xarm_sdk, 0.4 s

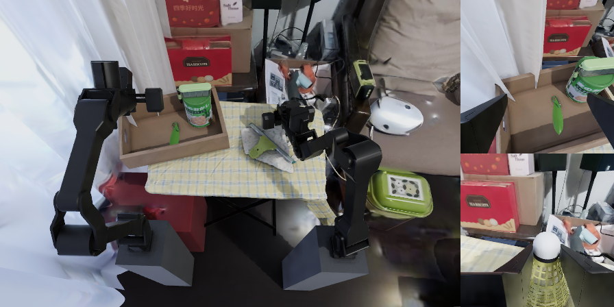R 490 -144 78, 95 20 -25, 21 -98 2, 24. L 348 314 279, 76 1 -64, 2 -100 2, 85. Camera -185 20 887, 50 2 -87, 3 -100 -1
right.set_servo_cartesian([490.1, -143.6, 77.6, 176.5, -75.2, 15.5])
right.set_gripper_position(236)
left.set_servo_cartesian([347.7, 314.5, 278.6, 178.7, -49.9, 2.4])
left.set_gripper_position(841)

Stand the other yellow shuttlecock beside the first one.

right.set_servo_cartesian([491.2, -143.7, 61.0, 176.0, -75.5, 15.5])
right.set_gripper_position(183)
left.set_servo_cartesian([347.7, 314.5, 278.6, 178.6, -50.0, 2.3])
